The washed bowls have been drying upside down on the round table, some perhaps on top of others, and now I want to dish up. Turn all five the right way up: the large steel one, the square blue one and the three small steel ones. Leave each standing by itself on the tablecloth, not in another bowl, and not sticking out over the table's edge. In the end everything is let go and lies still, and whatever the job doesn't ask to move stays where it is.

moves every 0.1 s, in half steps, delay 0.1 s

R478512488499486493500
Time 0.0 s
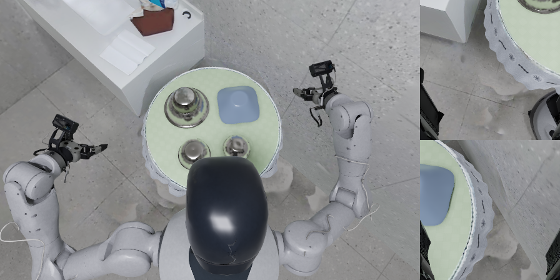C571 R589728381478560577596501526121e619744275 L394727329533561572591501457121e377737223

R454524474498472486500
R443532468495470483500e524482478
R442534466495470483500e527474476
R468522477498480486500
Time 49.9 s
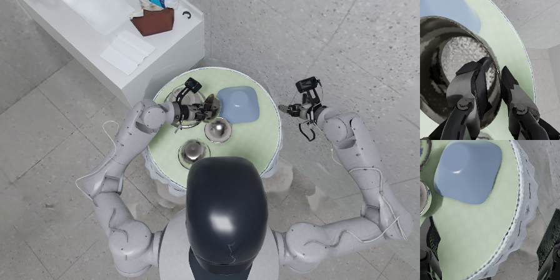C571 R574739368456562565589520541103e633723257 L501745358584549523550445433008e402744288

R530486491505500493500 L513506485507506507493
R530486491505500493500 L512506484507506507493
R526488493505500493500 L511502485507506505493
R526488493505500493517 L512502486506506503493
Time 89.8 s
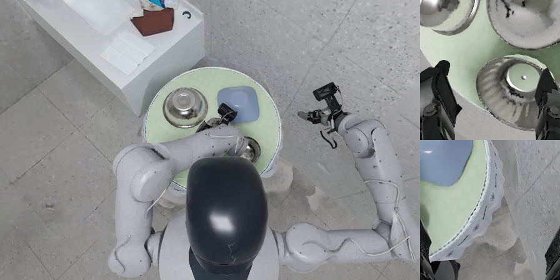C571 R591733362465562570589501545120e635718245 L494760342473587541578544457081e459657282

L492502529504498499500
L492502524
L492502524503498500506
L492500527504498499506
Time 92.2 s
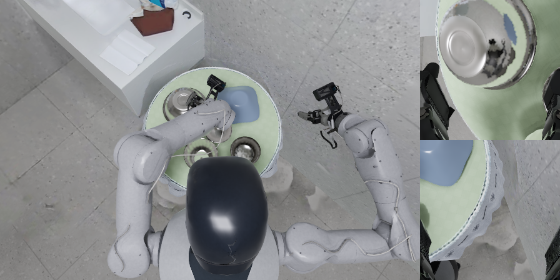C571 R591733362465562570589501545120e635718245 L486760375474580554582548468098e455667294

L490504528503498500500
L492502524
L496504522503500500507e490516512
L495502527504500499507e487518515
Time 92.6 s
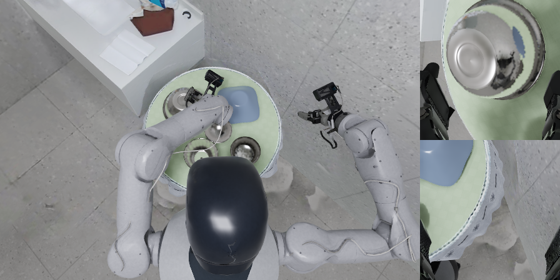C571 R591733362465562570589501545120e635718245 L484760381474579556582548470099e455670295

L493504525503498497505
L493502528504498499500
L492502529
L493504528504500499500
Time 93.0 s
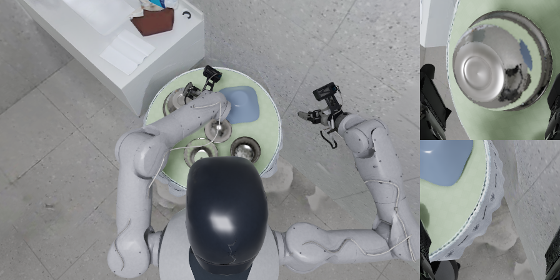C571 R591733362465562570589501545120e635718245 L483759387474577558583548472105e454673298

L492502529
L493504522503498500500
L492502524504498499507
L495504524504500499507e492518512
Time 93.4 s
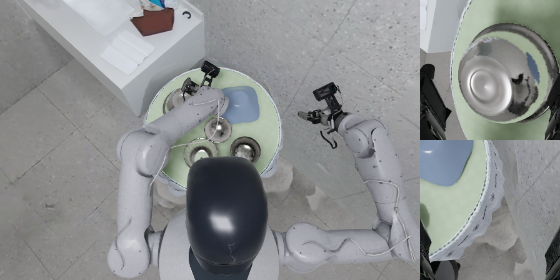C571 R591733362465562570589501545120e635718245 L481759392475576560584548474106e454675299

L490502528504498499505
L492502527
L493502528504498499500
L493502528
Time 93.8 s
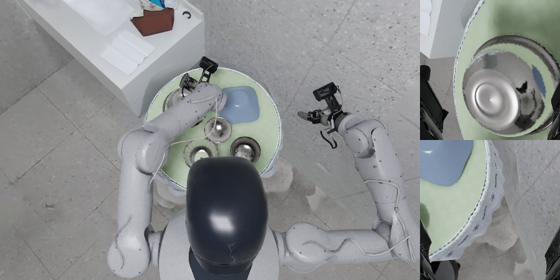C571 R591733362465562570589501545120e635718245 L480759398475574562585548477112e453679301

L493504525503500500500
L495502524504500499500
L495504521504500499508
L495504518503498500508
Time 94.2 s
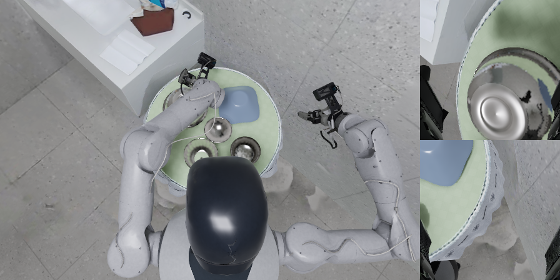C571 R591733362465562570589501545120e635718245 L478759403475572564585548478113e454682303

L495504518503498500506
L499504517503500500500e495518510
L498504515e494518508
L497504511501498499500
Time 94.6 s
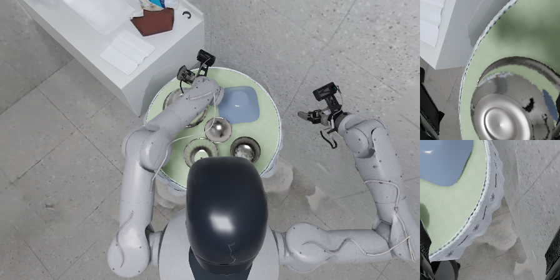C571 R591733362465562570589501545120e635718245 L478759407475571566585549480120e454684304

L497502511
L497502511503500500500
L498502510
L500504508501500499500
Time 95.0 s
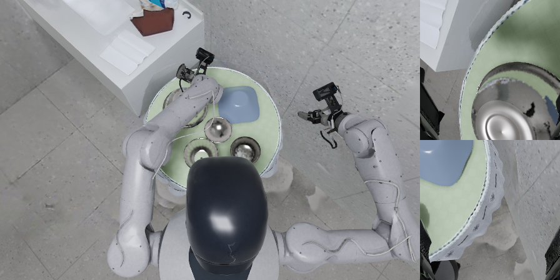C571 R591733362465562570589501545120e635718245 L477759409475570567585549482120e454686305

L498502510
L500504508503500500500
L500502508
L500504508
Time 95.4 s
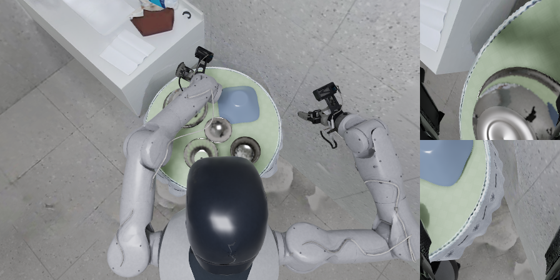C571 R591733362465562570589501545120e635718245 L476759411475569568586548483120e454688305

L498502510501500499500
L498504510
L497504508
L498502507501498501500
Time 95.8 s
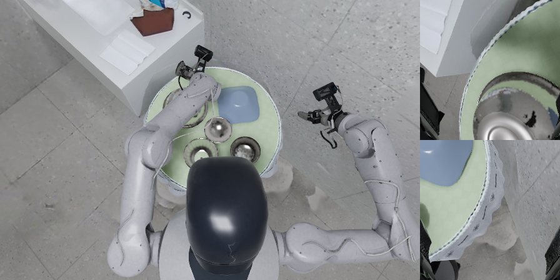C571 R591733362465562570589501545120e635718245 L476759413475568569586548483120e454689306

L500502503
L503504500e494506503
Le491504502
L501504499
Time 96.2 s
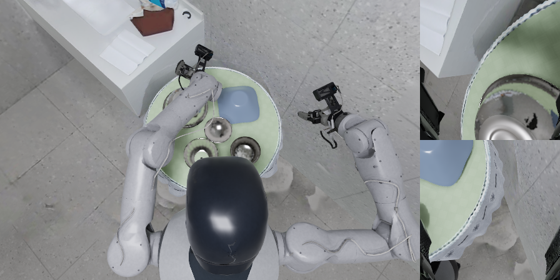C571 R591733362465562570589501545120e635718245 L476759414474567569586549484120e454691306

hold
hold
hold
hold
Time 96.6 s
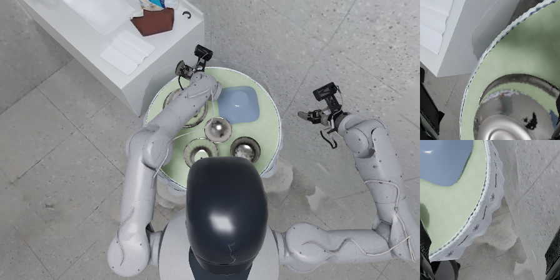C571 R591733362465562570589501545120e635718245 L476759414474568569586549484120e454691306

hold
hold
hold
L501514499503506494489
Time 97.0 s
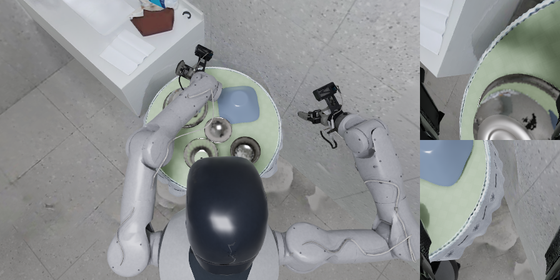C571 R591733362465562570589501545120e635718245 L476759414474568569586549484120e453691306

L501524499505510487489
L499532493503512486493
L500526494505512487500
L503528494505512487488
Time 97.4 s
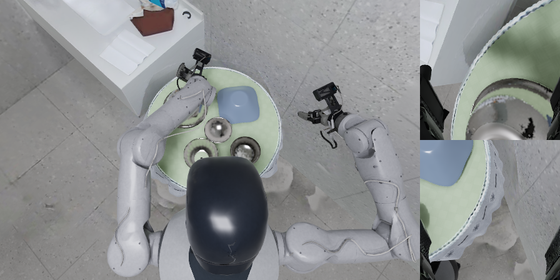C571 R591733362465562570589501545120e635718245 L476764414485566573588543480110e447691307

L503532494503512486488
L503536492503512486492
L502532493505510487500
L503532494503512486488
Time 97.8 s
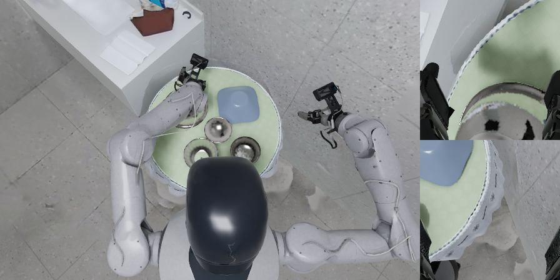C571 R591733362465562570589501545120e635718245 L477769414497564577590536474098e439692307

L505532493503512486488
L500534494505510487492
L505532493505512487500e463530501
L495520483502508493500e462516497
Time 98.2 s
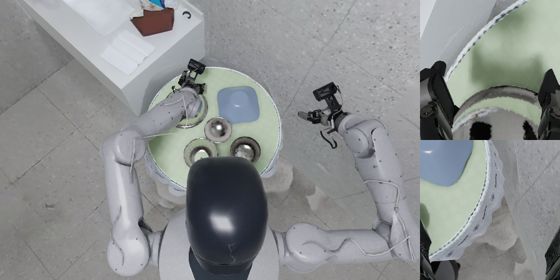C571 R591733362465562570589501545120e635718245 L478775413509560579590529468087e432696308

L487508474
L487502471
L487502474
L487502474497502500500
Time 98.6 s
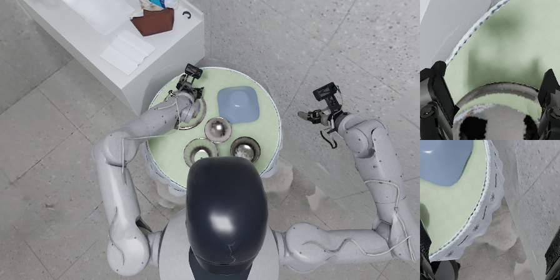C571 R591733362465562570589501545120e635718245 L476776409513559580590526466087e426696307

L484502474499504501500
L483502472499504501500
L481502471499504501500
L481500471500504500500
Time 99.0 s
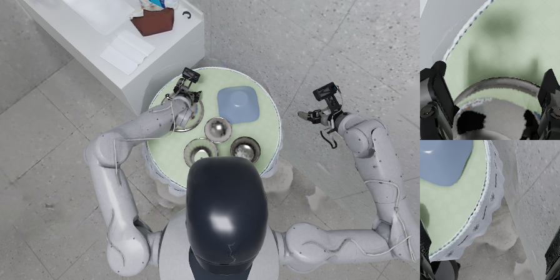C571 R591733362465562570589501545120e635718245 L474775404515560579589526464087e421694305

L483502475
L484502477499504501500
L484502474
L481504471497504500500e465500486
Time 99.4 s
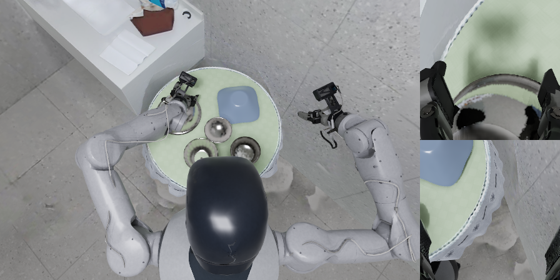C571 R591733362465562570589501545120e635718245 L471775400516559579588527461087e416692302

L483504470499504499500e464502484
L484504471499504499500
L486504470
L486504475499504501500
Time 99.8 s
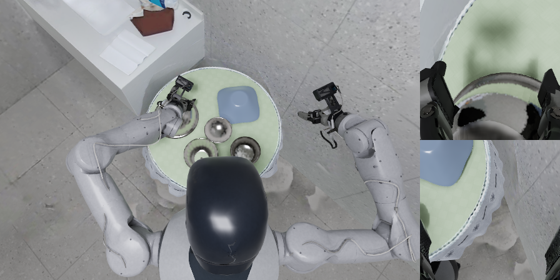C571 R591733362465562570589501545120e635718245 L468775395519559578587526459087e411691299

L484506474
L483506472499504501500
L481506471
L481506471497504500500
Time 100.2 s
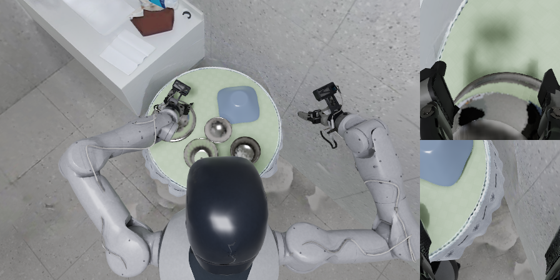C571 R591733362465562570589501545120e635718245 L465775390520559578586527457087e407689297

L483504470
L481504471500504500500
L486504475e473504482
L483506475e473506482
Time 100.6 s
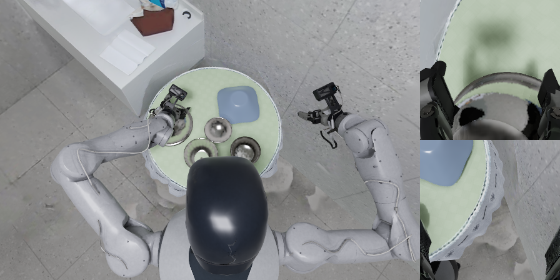C571 R591733362465562570589501545120e635718245 L462774385523559578585527455087e402688293

L483506472
L483506470
L480508469496502501500
L481508471
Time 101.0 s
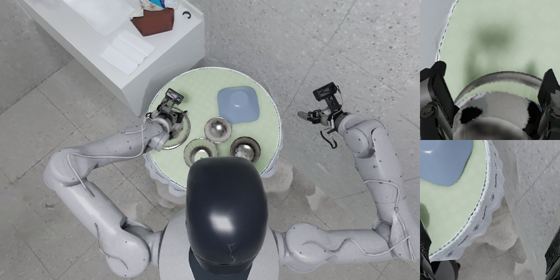C571 R591733362465562570589501545120e635718245 L459774381523559578585527455087e398689290

L480508472
L483508472
L488508481
L489508483
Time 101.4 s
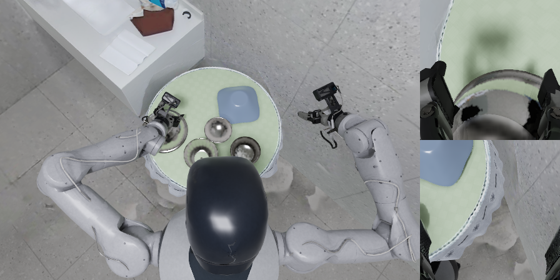C571 R591733362465562570589501545120e635718245 L456774377524559577584527454087e394688286

L488508481
L487510480
L487510480e484508485
L488510481e484510485
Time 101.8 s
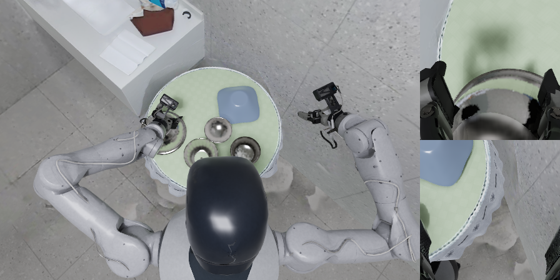C571 R591733362465562570589501545120e635718245 L454774374524559577584527453087e392688284

L489510483
L491510484
L491510484
L491510484
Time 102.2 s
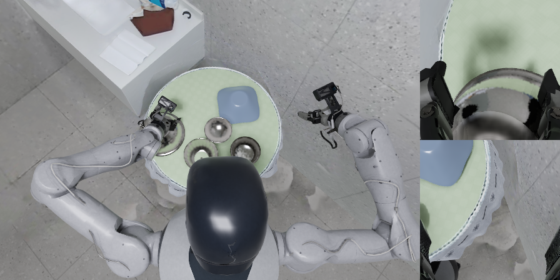C571 R591733362465562570589501545120e635718245 L453773373523559577584527454087e390689282

L492510483
L492512483
L491512484
L491512484
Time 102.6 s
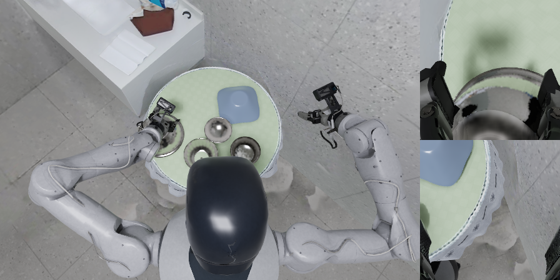C571 R591733362465562570589501545120e635718245 L452773371524559577584527454087e389689280

L489512483
L489512483
L491512484
L494512484
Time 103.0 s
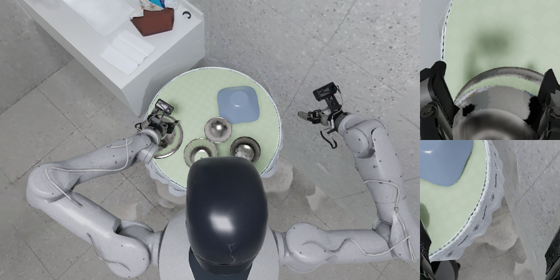C571 R591733362465562570589501545120e635718245 L450773370523559578584527454087e388689279

L496512487
L496512490
L496512490
L496512490
L498512491
L498512491
L498512491
L498512491
L495512488
L492512485
L491510484
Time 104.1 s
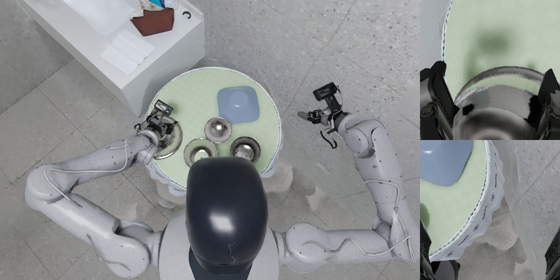C571 R591733362465562570589501545120e635718245 L449773369523559578584528454087e387689278

L491510487
L495510488
L496512490
L498510491
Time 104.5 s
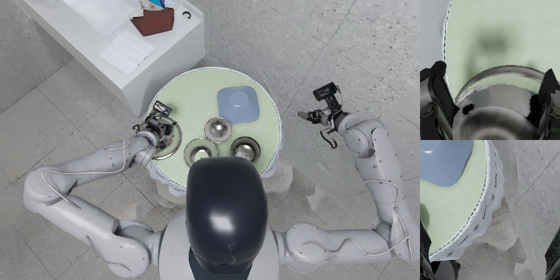C571 R591733362465562570589501545120e635718245 L448773368523559577584527454087e386688276

L498510491
L498512491
L498510491
L499510493
L499510493
L503488500
L508466506
L508458506489496488500
L506460503480492478500
L489466502477488475500
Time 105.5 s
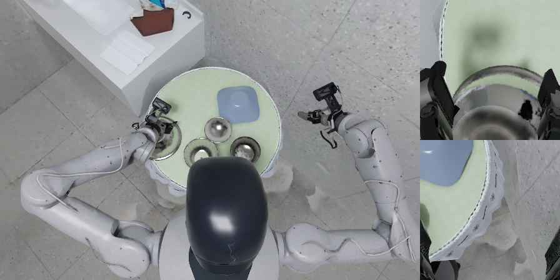C571 R591733362465562570589501545120e635718245 L449770367524563574586522453087e386687275

L487466501478490476500
L482470498479490474500e474522469
L480470496480490472500e473528468
L478478493480492472500
